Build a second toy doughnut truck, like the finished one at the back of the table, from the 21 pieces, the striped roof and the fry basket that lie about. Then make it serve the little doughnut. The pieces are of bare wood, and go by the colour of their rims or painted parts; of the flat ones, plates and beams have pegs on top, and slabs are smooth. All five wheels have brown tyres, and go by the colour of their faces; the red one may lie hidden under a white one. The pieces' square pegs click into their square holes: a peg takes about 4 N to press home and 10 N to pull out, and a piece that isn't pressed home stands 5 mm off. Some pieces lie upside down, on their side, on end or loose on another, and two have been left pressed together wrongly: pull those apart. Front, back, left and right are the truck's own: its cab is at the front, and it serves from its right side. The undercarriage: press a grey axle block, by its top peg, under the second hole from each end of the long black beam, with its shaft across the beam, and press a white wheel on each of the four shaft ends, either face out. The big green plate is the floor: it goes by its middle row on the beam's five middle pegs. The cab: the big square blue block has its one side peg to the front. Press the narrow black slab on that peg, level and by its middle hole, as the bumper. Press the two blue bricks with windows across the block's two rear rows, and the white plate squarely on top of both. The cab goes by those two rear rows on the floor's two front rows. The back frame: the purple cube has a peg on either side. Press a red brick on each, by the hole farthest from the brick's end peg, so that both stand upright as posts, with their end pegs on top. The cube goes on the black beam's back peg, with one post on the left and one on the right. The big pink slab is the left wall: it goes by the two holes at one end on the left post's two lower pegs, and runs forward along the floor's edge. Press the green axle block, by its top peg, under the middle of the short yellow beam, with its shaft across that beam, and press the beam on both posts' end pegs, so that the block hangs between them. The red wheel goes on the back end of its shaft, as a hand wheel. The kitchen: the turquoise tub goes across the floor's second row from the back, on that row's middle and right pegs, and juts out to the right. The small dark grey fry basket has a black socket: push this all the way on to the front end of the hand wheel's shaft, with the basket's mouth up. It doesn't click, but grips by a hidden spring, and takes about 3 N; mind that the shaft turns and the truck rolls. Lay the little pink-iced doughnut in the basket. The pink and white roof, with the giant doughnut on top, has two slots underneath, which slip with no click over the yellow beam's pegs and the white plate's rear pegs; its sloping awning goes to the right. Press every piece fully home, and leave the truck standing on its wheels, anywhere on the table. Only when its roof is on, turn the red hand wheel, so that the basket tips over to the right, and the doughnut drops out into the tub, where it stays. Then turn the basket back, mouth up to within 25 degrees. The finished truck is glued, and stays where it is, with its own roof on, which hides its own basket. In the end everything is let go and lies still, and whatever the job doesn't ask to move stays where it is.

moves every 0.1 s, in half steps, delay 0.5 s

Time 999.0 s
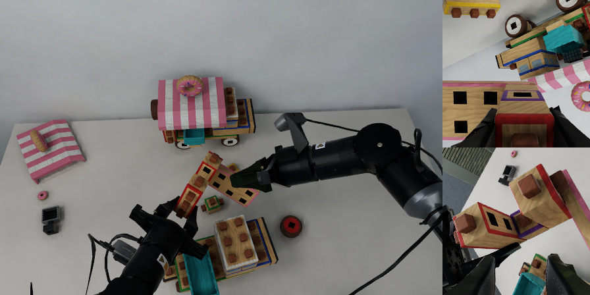C558 R504631315418556510548560563033 L481651311527548583413475543031

R504514542539482486500 L489486511510496505490
R502508536531488490500 L489486511510496505490
R496508530522492493500 L489486511510496505490
R493508528516496497500 L489486511510496505490
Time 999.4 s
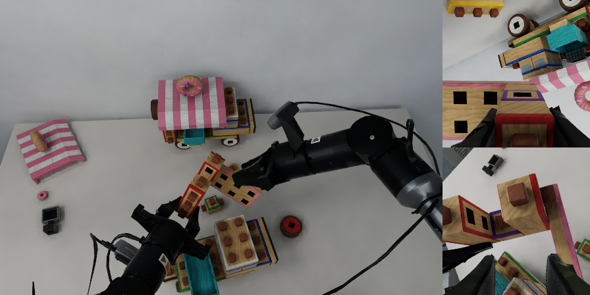C558 R506634318421561510544544579033 L482651311528548583414475544031

R489510525514496497500 L489486511510496505490
R487508523512498499500 L489488509508496504490
R485506519510500499500 L487490509506496504490
R481506517508500500500 L487490509506496504490
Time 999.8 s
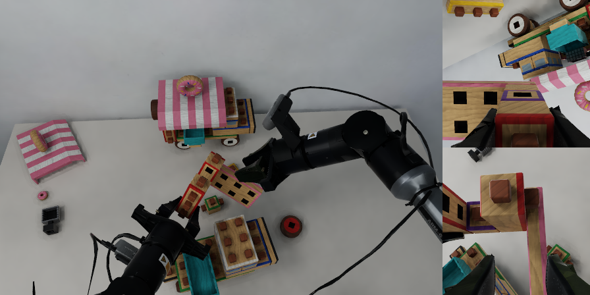C558 R507637322424564512538529588033 L482651311528548583414475544031

R485504515506500500500 L487490509506496504490
R489502515506500500500 L489490509506496504490
R491498514506500500500 L489490509506496504490
R491496512506502500500 L489490509506494502490
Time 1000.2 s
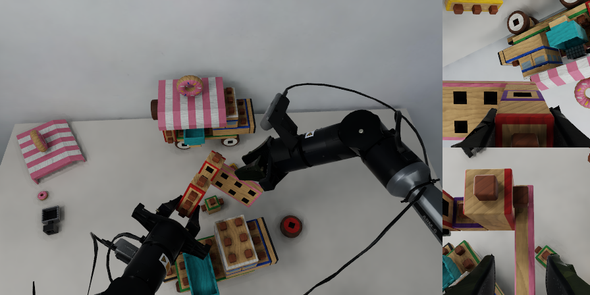C558 R506639324425564513537525590033 L482650311528547583414474544031

R491496514506502500500 L487490509506494502490
R491498514506502500500 L487490509506494502490
R491496512506502502500 L487490509506496504490
R491496512 L487490509506496504490
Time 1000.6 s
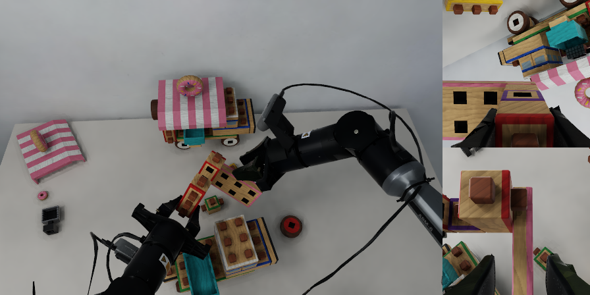C558 R505640324425565513537524590033 L482650311528547583414474544031

R491496512 L487490509506494504490
R491496512 L489490509506494502490
R491496510 L487490509506494502490
R491496510 L489490509506494502490
R491498510 L489490509506496504490
